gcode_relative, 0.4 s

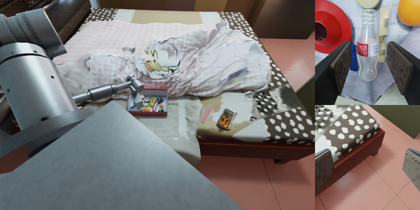R 729 -409 272, 74 -1 -68, -1 -100 0, 78. L 449 579 61, 11 9 -99, -35 -93 -12, 39. Base. Head 42 53. Camera 68 41 914, 45 41 -80, 67 -74 0

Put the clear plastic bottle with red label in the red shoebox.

T2 G91 G1 X-52.4 Y-2.1 Z84.5 A-1.8 B2.5 C0.2 S55.6
